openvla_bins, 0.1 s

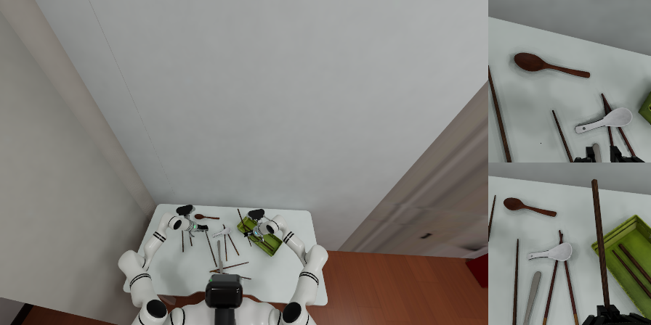R 17 435 1185, -39 45 80, 89 -4 45, 5. L -240 407 1193, 28 41 87, 95 -25 -19, 22. Camera 1306, 0 -70 -72

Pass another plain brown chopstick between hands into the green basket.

136 129 132 130 125 119 0 119 131 133 129 125 129 90
